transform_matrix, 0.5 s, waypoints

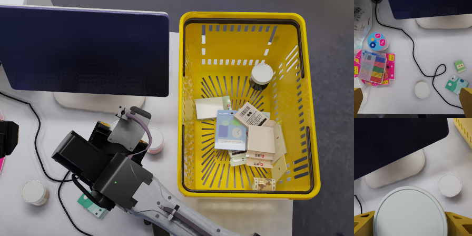R 319 109 221, 68 7 -73, -23 -92 -30, 55. L 275 350 316, 46 1 -89, 0 -100 -1, 94. Camera 64 -38 1088, 33 4 -94, 12 -99 0
right matrix: 0.694 -0.234 0.681 0.319 -0.377 -0.924 0.067 0.109 0.613 -0.303 -0.729 0.221; gripper: 0.055
left matrix: 0.886 0.000 0.463 0.275 -0.003 -1.000 0.006 0.350 0.463 -0.007 -0.886 0.316; gripper: 0.094

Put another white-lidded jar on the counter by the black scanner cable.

right matrix: 0.688 -0.362 0.629 0.331 -0.407 -0.910 -0.079 0.122 0.602 -0.202 -0.773 0.073; gripper: 0.014
left matrix: 0.886 -0.001 0.464 0.275 -0.004 -1.000 0.006 0.350 0.464 -0.007 -0.886 0.316
